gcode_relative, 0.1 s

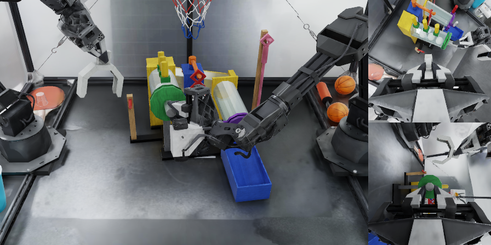R -87 47 224, 70 69 -16, 20 2 98, 22. L -15 208 326, 18 -44 -88, -83 -55 10, 16. Camera -830 7 729, 81 1 -59, 1 -100 0

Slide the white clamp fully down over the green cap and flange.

T1 G91 G1 X0.0 Y0.0 Z0.0 A0.0 B0.0 C0.0 S14.9
T2 G91 G1 X-1.2 Y-9.5 Z8.3 A-1.4 B0.2 C-2.1 S0.0
